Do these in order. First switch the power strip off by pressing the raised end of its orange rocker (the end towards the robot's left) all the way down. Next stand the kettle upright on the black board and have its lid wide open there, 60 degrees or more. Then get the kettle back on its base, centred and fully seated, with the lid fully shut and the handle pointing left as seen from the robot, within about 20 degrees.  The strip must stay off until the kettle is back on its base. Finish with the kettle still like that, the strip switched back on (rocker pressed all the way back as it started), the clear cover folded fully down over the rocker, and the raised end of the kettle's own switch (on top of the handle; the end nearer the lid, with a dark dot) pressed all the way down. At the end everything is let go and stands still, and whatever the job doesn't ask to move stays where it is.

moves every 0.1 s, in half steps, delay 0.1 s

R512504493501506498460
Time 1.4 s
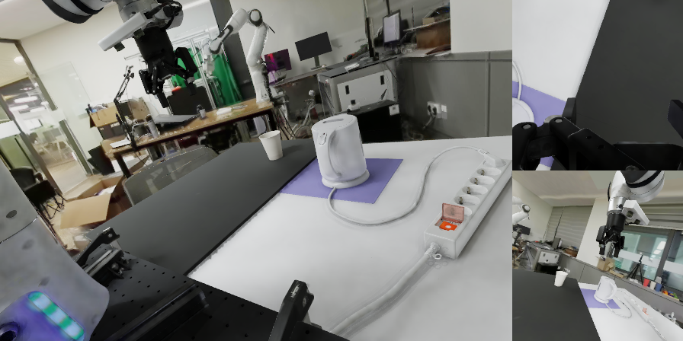C521 R454511419508599489407512536088e417394322

R525508485501512498460
R550516470503524495460
R570524456503534493460
R597534440505546489460
R614540428507556486460
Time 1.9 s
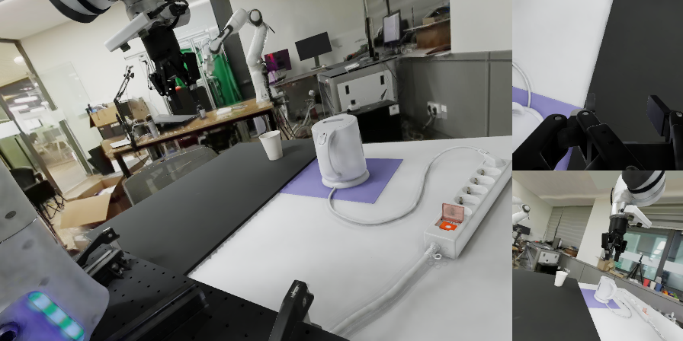C521 R460513415508599488412512546049e418394322

R628544417509566482460
R633548412509572482466
R633548411509574482476
R633548412509576482485
R632548414509576480500
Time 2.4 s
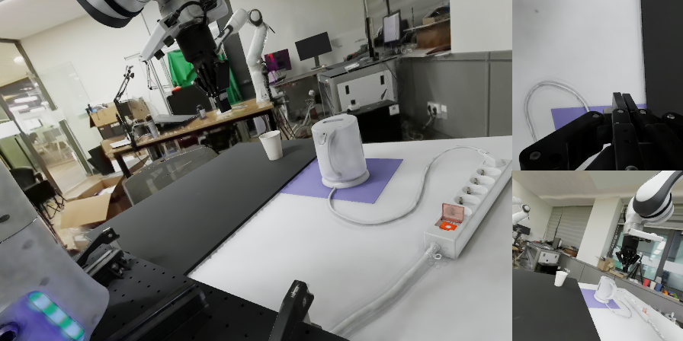C521 R484520400511599488440517579002e422394322

R631550416509578480500
R630550418509578482500
R630550418509578482500
R634552420509576482500
R639552422509576482500
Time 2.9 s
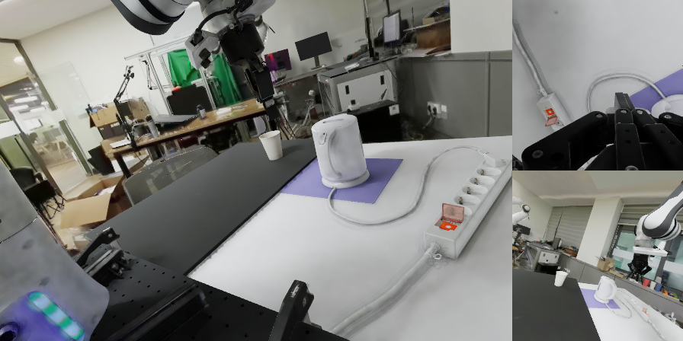C521 R509529383516598486487516598000e431395325

R645558423508576484500
R648566422506576483500
R641574428505568485500
R633580435505562485500
R622586443504556487500
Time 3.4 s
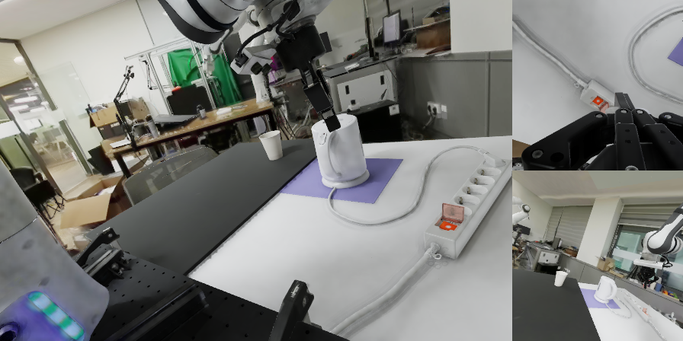C521 R533539367518597482534511593000e446400330

R616590447504552487500
R610596450503546488500
R606604451503544488500
R599606454503542488500
R594608456505540489500
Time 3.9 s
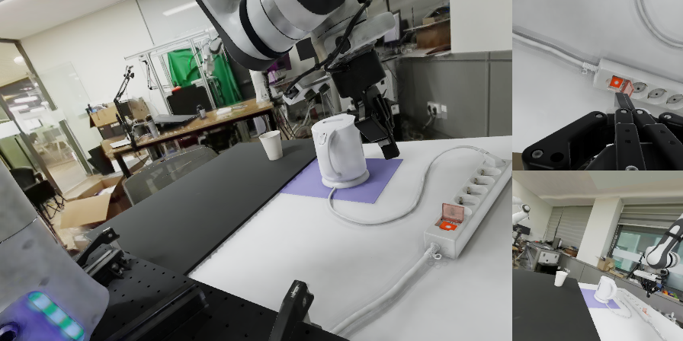C521 R551555356518596479562506579000e463411337

R583596466504534491500
R574584471504530491500
R558562481503522493500
R546544487503518495500
R532526493503512495500
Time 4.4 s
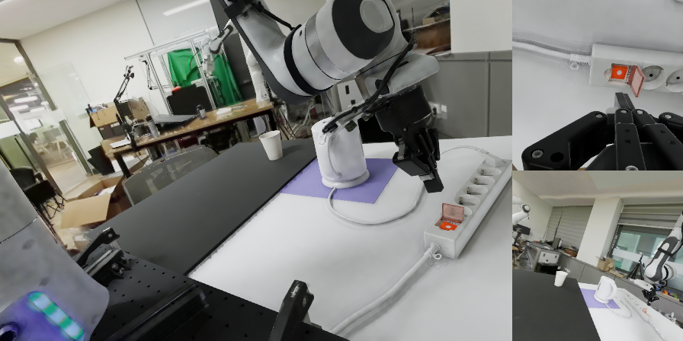C521 R562571350518596477575502566000e475424342

R523512498504508497500
R514504498504506497500
R510502498
R507502499
R505502498
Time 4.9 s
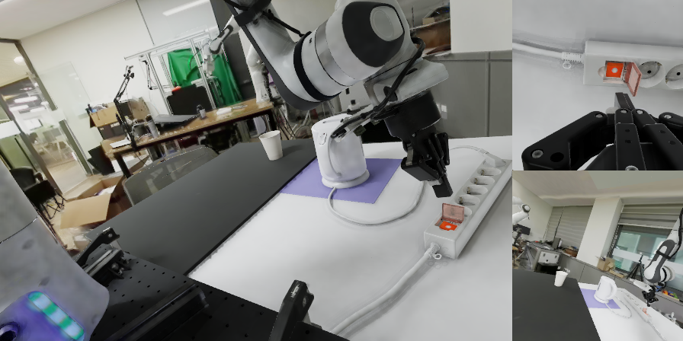C521 R565573349518596477577501564000e477427342

R505502498
R504502500
hold
hold
hold
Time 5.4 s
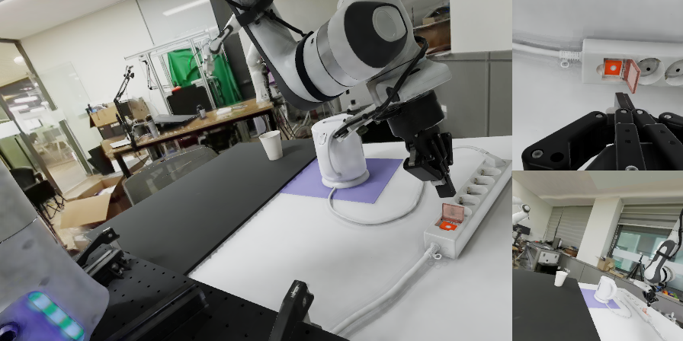C521 R566573349518596477578500562000e477428342

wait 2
R498512499500502500500
R497522496500504500500
R497532496500506500500
R500538496
R502538496
R504536497
R505532498
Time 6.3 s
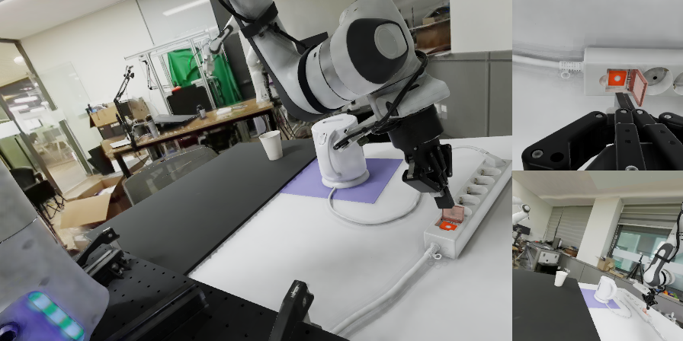C521 R565579349517596477580500560000e479431343

R505532498
R505528498
R505524498
R506516496
R506508496
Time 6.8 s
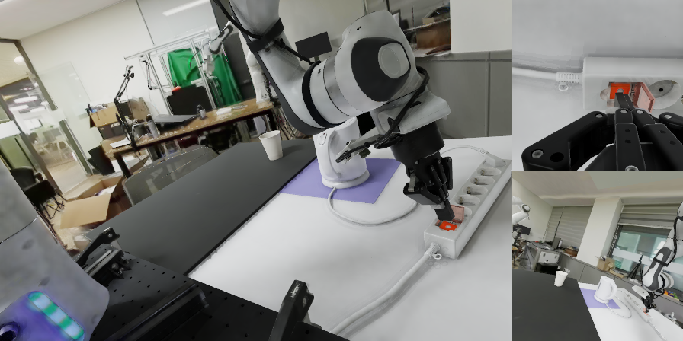C521 R565584349517596477580500560000e482435344

R506500496
R504498497
R504496497
R502498496
R502498496
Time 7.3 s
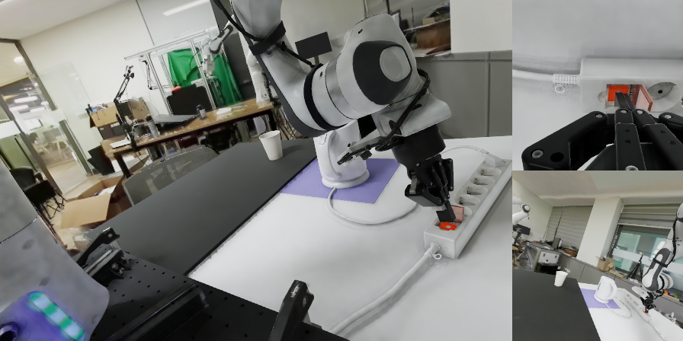C521 R566585349518596477580500560000e482436345

R500498496
hold
hold
hold
hold
R499506502
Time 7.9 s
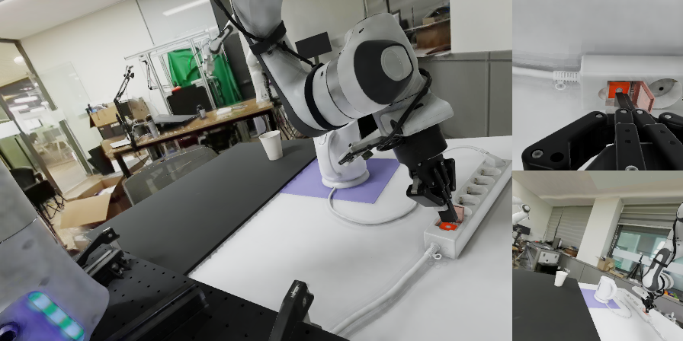C521 R566585348518596477580500560000e482436345

R499510502
R500516500
R502518501
R504520502
R502520505
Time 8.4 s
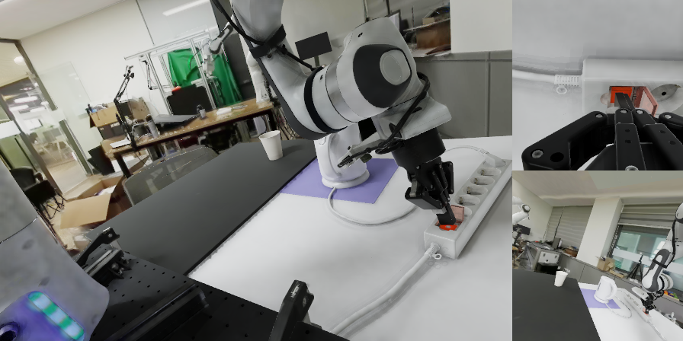C521 R565587348517596477580500561000e482437345

R501520507
R498522508
R497526507
R496530509
R496530509
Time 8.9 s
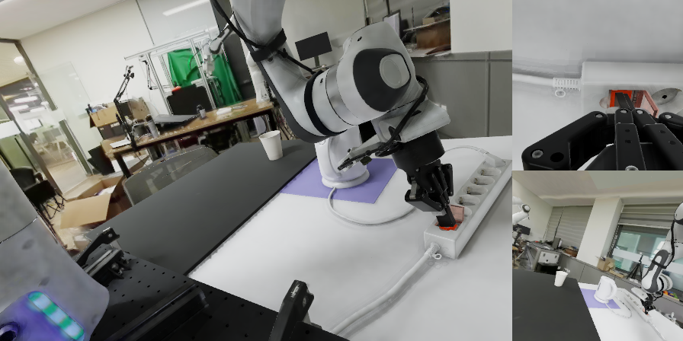C521 R565588349518595476579500561000e482438346

R496530509
R496530509
R496530509
R496530509
R496530509
R496530509
R496530509
R497516505
R500500504
R501480503
R503460499
R500432500
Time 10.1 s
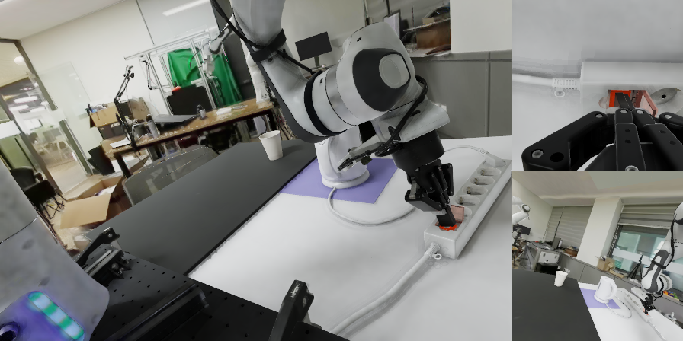C521 R566587349518595476580500560000e482437346

R495408497
R478394509501490503500
R459388520498478504500
R435388549497452501500
R418392570496430498500
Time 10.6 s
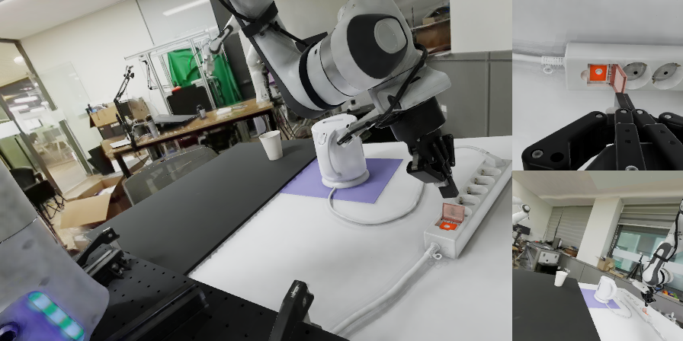C521 R569574353523595479576496564000e477429345

R407392589497412496500
R402392595498404495500
R402396595499400493500
R404402594502398492500
R405414597502398492540
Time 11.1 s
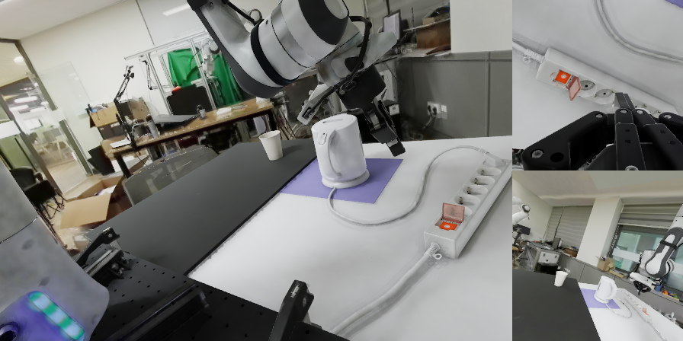C521 R557557373535593494532494594000e465416343

R407424597500396491540
R411436597501396489540
R415446595500396487540
R421454591500398487540
R426462591500398487530
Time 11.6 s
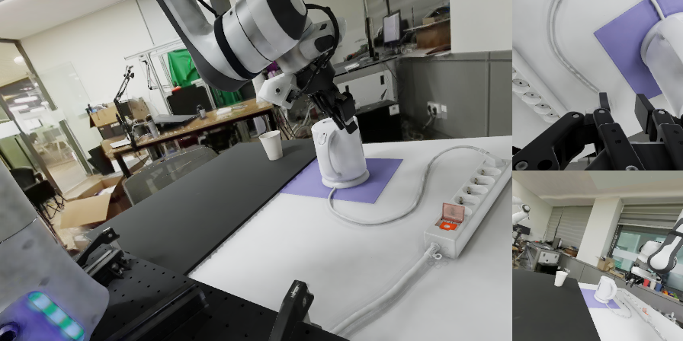C521 R542546395537591520469492595036e460409336

R438472583500408487521
R451480574502418487511
R474508559502442490500
R494532550503460493500
R510538540503476495500
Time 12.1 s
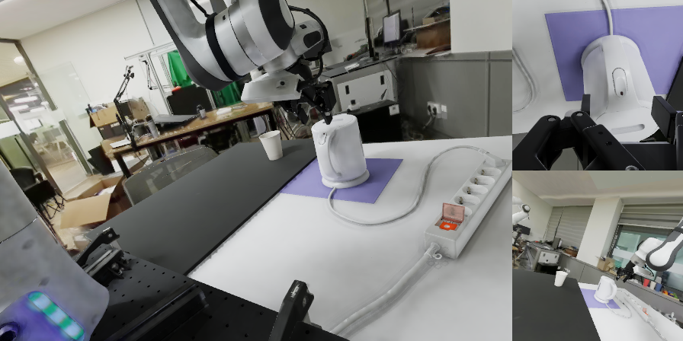C521 R531544410528589536428494569062e465410329

R516538532503484495500
R517524524500488496500
R515510514500492496500
R514498509501492494500
R513492504499494493500
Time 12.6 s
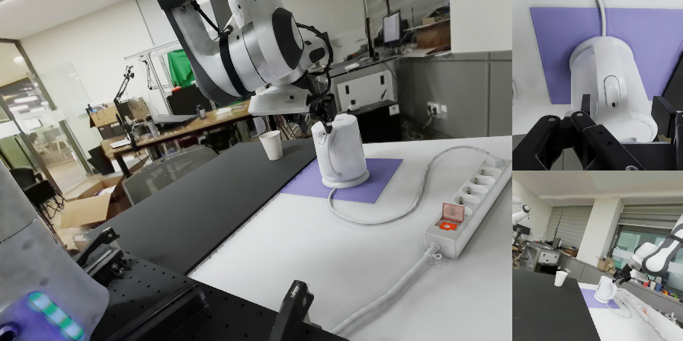C521 R531550414525589538424493565062e470415332

R510492502499494493500
R509490504500494496500
R507490503500494496500e501498494
R505492498
R504496497
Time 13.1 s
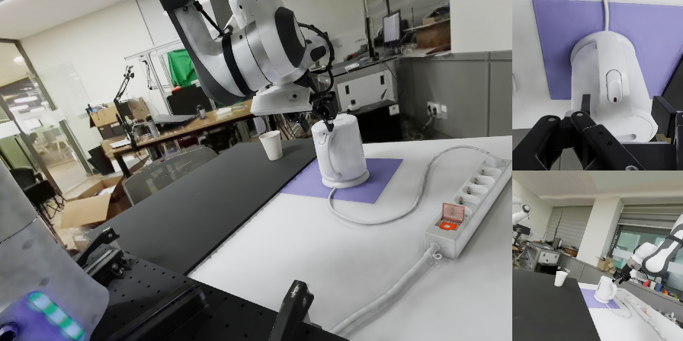C521 R532549415527588539422496563062e470415333

R503498495
R500500496
hold
hold
R495500502
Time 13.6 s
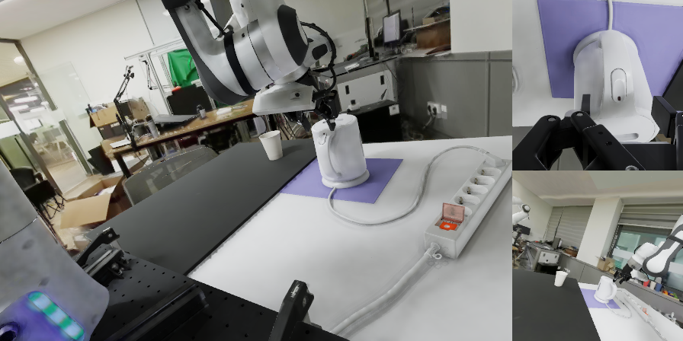C521 R533549415527588539422496562062e470415332

R496498503
R496500503
R497500501
hold
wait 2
R501510503
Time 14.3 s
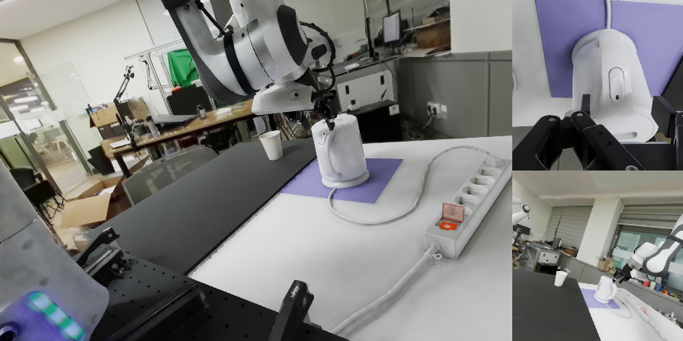C521 R533549415527588539422496563062e470415332

R506520507
R509534513
R515544520
R520550527
R523552531
R527552533
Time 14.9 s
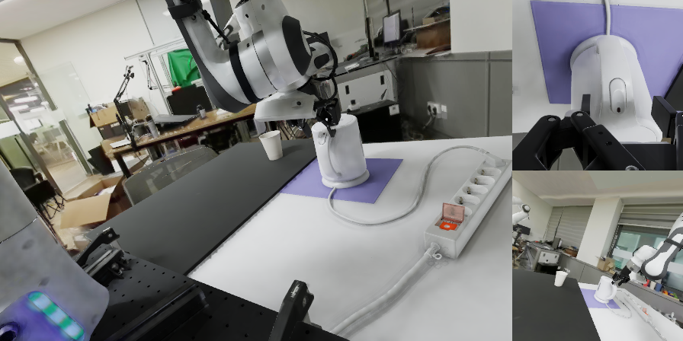C521 R533554416526588539422495563062e472418335

R527550531
R526542528
R524534525501502498500
R520524518
R518514513
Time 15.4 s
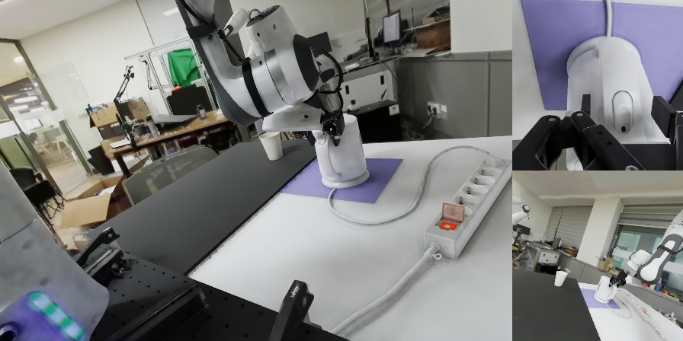C521 R535561419525588539422495562062e476424340

R515508510
R514506509
R512504508
R510506507
R507506508
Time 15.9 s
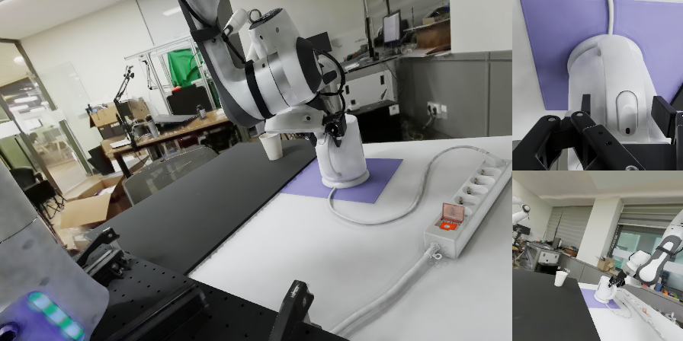C521 R536562420526588540422494563062e476426341

R504504506
R503502504
hold
R502500496
R502500496
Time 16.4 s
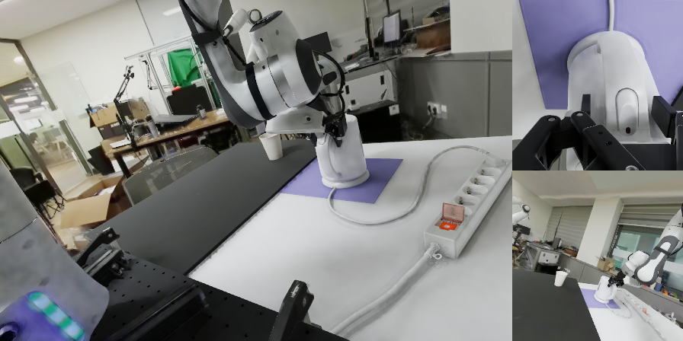C521 R537563421527588539423495563062e476426343

hold
hold
hold
R498500499498500499460
R498500499498500499460
R498500499498500499460
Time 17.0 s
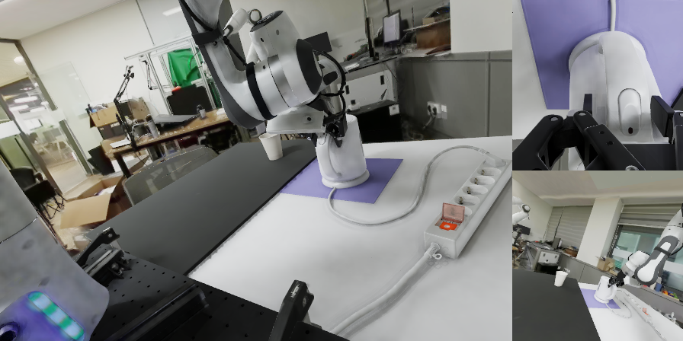C521 R537563421527588539423495563054e476426343

R498498499500500500460
R498498499500500500461
R499498497500500500471
R499498497500500500481
R499498497500500500483
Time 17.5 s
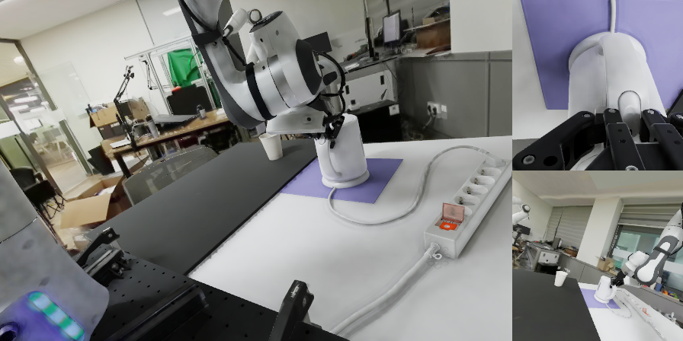C521 R537563421527588539423496563017e476426343

R499498497500500500483
R499498497500500500483
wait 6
R498484499
R498468499
R500446500
R500426500
R496410503498502499490
R493404506498504499490
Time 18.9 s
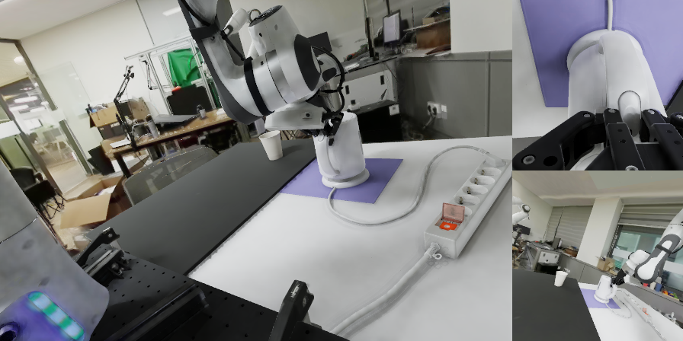C521 R537560421526588539423494563017e475424341

R465420519498512499490
R438440532498520499490
R414464545498530499490
R421468549499528497490
R414468559504532497490e372468596
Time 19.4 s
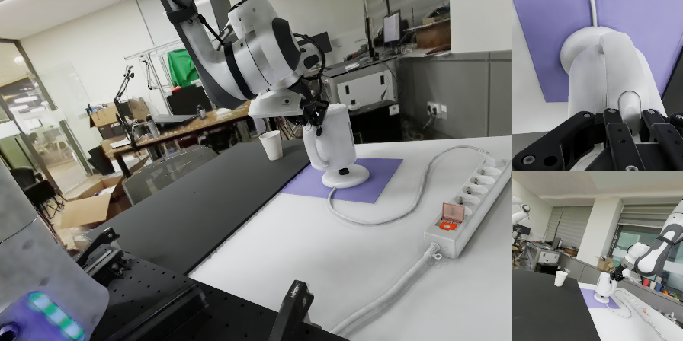C521 R529553424529589535428496569017e466417344

R437464550505528498490
R428468550505532498490
R443470540505528498490
R423476550505534498490
R438478541505528498490
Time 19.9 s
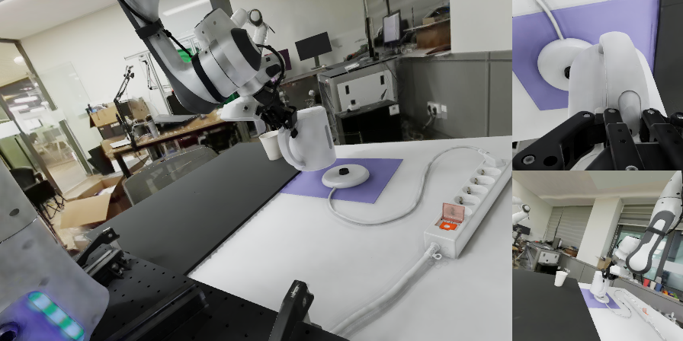C521 R515552433535589529440497580017e446415359

R414482554504536500490
R398488565503542499490
R381494574501550498490
R367496585501552498490
R364498590499554497490
